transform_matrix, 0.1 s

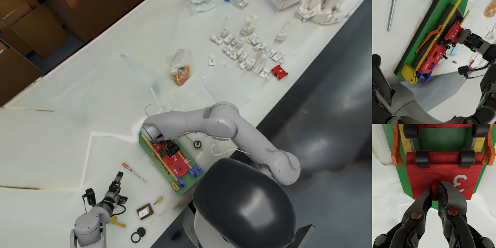R 473 -36 119, 0 1 -100, 14 99 1, 8. L 429 233 237, 29 -59 -75, 47 -59 66, 119. Camera 209 44 1186, 20 -22 -95, -74 -68 0
right matrix: -0.990 0.141 0.001 0.473 0.141 0.990 0.006 -0.036 0.000 0.006 -1.000 0.119; gripper: 0.008
left matrix: 0.832 0.471 0.294 0.429 0.545 -0.591 -0.595 0.233 -0.106 0.655 -0.748 0.237; gripper: 0.119

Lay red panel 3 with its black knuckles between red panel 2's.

right matrix: -0.990 0.142 -0.003 0.472 0.142 0.990 0.003 -0.035 0.004 0.003 -1.000 0.106; gripper: 0.000
left matrix: 0.831 0.472 0.294 0.429 0.546 -0.590 -0.595 0.233 -0.107 0.656 -0.747 0.237; gripper: 0.120
